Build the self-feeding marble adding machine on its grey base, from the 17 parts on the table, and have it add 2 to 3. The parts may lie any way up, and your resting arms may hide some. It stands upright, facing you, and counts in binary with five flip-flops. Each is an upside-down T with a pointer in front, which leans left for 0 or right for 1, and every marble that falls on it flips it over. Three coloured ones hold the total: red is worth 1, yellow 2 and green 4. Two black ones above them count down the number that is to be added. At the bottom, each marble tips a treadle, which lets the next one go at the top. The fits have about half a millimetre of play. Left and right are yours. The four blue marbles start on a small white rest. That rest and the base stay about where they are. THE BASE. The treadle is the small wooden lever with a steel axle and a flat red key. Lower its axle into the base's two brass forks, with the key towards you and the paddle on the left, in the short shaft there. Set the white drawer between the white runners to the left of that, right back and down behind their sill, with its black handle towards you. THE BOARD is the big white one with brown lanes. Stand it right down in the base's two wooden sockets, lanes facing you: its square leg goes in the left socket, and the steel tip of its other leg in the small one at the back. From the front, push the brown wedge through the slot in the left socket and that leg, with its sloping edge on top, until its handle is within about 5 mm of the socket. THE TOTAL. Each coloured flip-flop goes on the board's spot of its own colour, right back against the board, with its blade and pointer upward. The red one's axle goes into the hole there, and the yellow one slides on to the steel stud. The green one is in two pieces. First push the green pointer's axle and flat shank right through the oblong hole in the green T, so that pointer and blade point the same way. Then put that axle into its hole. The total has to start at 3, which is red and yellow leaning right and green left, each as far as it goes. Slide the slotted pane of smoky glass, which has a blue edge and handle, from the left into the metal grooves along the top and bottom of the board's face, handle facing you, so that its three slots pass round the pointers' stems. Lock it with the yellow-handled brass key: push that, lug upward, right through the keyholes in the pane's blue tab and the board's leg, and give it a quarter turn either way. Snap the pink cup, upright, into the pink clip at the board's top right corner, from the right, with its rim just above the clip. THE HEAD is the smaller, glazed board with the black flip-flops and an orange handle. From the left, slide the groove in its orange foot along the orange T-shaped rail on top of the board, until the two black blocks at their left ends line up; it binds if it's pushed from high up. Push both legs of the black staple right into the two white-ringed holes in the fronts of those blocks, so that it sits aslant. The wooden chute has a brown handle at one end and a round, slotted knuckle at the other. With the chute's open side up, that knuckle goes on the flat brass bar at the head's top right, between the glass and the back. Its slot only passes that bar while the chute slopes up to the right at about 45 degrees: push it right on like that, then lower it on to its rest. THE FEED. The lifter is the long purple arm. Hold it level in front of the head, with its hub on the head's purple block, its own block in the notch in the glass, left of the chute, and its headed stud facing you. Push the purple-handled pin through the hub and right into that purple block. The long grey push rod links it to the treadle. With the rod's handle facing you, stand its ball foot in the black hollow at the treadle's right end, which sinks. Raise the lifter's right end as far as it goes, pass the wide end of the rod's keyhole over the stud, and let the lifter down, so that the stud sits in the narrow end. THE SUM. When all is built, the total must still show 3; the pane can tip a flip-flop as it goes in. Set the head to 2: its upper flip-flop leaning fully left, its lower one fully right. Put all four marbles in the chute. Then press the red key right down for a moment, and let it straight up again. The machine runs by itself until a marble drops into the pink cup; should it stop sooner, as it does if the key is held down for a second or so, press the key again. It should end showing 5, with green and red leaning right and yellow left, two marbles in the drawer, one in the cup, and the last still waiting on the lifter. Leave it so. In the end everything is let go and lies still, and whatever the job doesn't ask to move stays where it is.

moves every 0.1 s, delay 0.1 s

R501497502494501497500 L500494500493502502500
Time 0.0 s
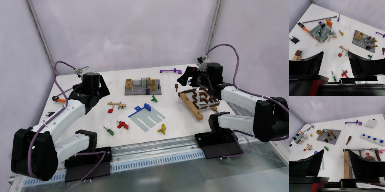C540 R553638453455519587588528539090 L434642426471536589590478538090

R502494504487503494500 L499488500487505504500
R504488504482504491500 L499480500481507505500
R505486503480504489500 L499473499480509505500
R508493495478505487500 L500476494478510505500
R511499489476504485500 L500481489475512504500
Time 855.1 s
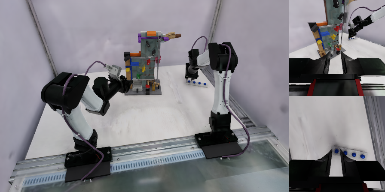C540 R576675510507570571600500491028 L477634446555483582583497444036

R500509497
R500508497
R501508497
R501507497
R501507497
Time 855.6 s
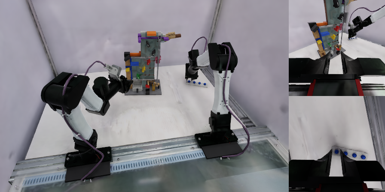C540 R576676510507570571600500491028 L477634446555483582583497444036

R501507497
R500504498
hold
hold
hold
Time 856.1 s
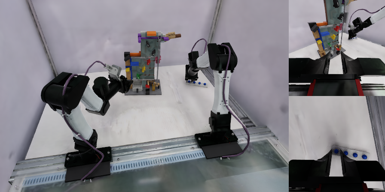C540 R576678509507570571600500491028 L477634446555483582583497444036

hold
R500499500500500500472
R501500499500500500472
R501499500500500500483
R500500500500500500485
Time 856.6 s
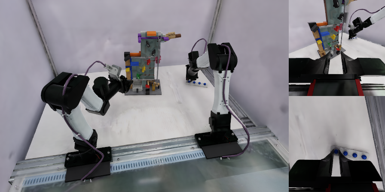C540 R576678510507570571600499491016 L477634446555483582583497444036

R500500499500500500485
R500500499500500500485
R501483501501500500490
R502465503503500501490
R504453500502499501490
R505440498
R507423493503498501490
R507414487504498501490
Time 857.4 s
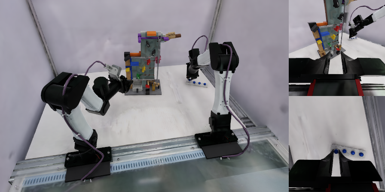C540 R576671509507571571600499491016 L477634446555483582583497444036

R510413476
R512416468
R512422460
R511428455497498500490
R509432449497497500490
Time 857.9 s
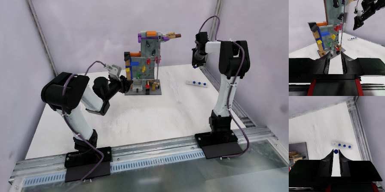C540 R579642502507567574599500490016 L477634446555483582583497444036

R506434446497496499490
R495433451501494497490
R485430457504492494490
R478438473508491494490
R474448485510490494490
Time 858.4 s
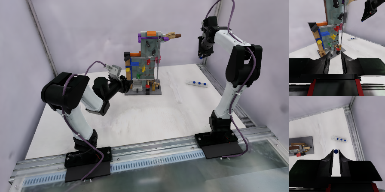C540 R578618487506564577600498494016 L477634446555483582583497444036

R478457494510491494490
R481460500511493494490
R472450502515491494490
R463442503518489494490
R459439503519489495490
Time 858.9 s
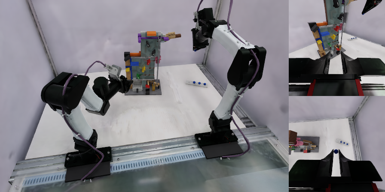C540 R566606486499555584600493507016 L477634446555483582583497444036

R461439503520490497490
R467444502518492498490
R469450502517493498490
R467453498515493499490
R464454495515492500490
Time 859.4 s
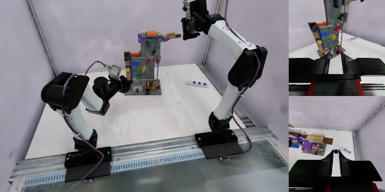C540 R548588484486537592597487520016 L477634446555483582583497444036

R476465497512494500490
R489474500509497500490
R501481503506500500490
R503484502505501500490
R504485503504501501490
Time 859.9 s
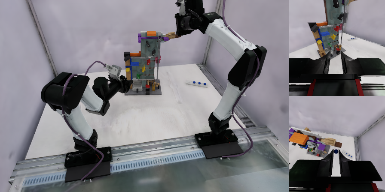C540 R541583482480532593596486525016 L477634446555483582583497444036

R504485503504501501490
R503486502504501501490
R501491501
R501497501
hold
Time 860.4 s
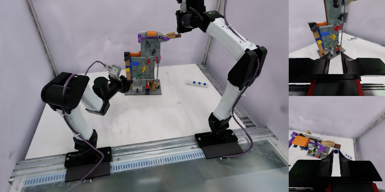C540 R542579483481528594596485524016 L477634446555483582583497444036

R489493505503498500490
R480488509506497500490
R474484511508496501490
R473486510508495501490
R478488507506496501490
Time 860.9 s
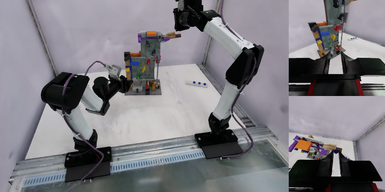C540 R537577486479523595596484525016 L477634446555483582583497444036

R486493508505497501490
R490497508503498501490
R492502508
R493506508
R493508508
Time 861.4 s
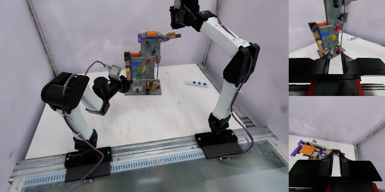C540 R533575489477518596595484526016 L477634446555483582583497444036

R493508508
R493507507499497501490
R494507506499497501490
R496506504
R496504501
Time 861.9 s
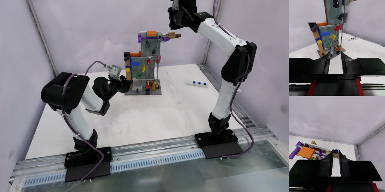C540 R532576492477518596595484526016 L477634446555483582583497444036

R495504500499497501490
R495504500499497500490
R495504500499497500490
R496505499
R497505500
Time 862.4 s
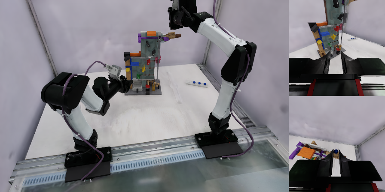C540 R532576492476518595595484527016 L477634446555483582583497444036

R498505500
R499505500
R500505500
R501503500
hold
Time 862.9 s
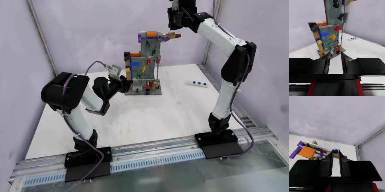C540 R531577492475518595595484528016 L477634446555483582583497444036

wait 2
R500504500
R500507499
R500506499
R501503498
R501498497503501501490
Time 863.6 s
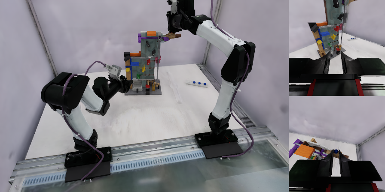C540 R531581492475521594594483529016 L477634446555483582583497444036

R501497496503501501490
R502497495503502501490
R503492494504502502490
R504489494505502502490
R505489493504502502490
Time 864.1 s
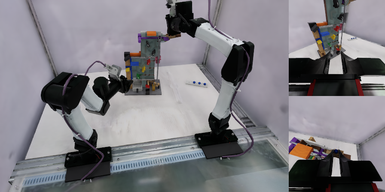C540 R530585493475521594594483529016 L477634446555483582583497444036

R504489493503502501490
R504489493503502501490
R504489493503502501490
R505489493503502501490
R504489494
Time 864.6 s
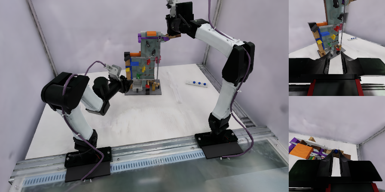C540 R531585493476520595595483528016 L477634446555483582583497444036

R503490495
R500494497
R499498500
hold
R499502501
